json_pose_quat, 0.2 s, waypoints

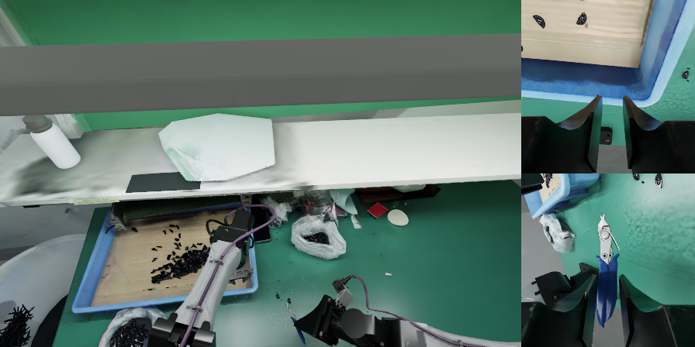R 101 -12 99, 54 65 -54, -19 -53 -83, 23. L 243 151 108, 16 4 -99, 6 -100 -3, 22. Camera -29 120 866, 67 -9 -73, -14 -99 0
{"right": {"position": [0.101, -0.012, 0.099], "rotation": [0.434, -0.849, 0.220, -0.206], "gripper": 0.023}, "left": {"position": [0.243, 0.151, 0.108], "rotation": [0.017, -0.996, -0.030, -0.080], "gripper": 0.022}}

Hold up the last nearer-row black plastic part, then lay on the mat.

{"right": {"position": [0.102, -0.013, 0.099], "rotation": [0.436, -0.847, 0.221, -0.208], "gripper": 0.000}, "left": {"position": [0.256, 0.185, 0.113], "rotation": [0.006, -0.998, -0.022, -0.066], "gripper": 0.023}}
